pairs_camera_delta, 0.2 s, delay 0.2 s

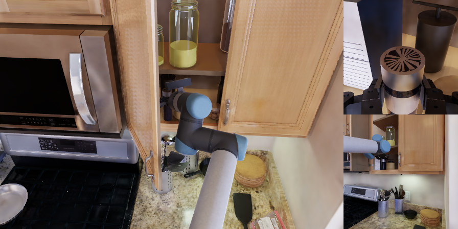R -17 -63 1071, -36 -13 92, 92 -24 32, 36. Camera 1214, 0 -80 -60

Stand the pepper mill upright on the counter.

position x=+5 y=-8 z=-18 rotation rx=-0.3 ry=+0.1 rz=-0.1 grip=-36
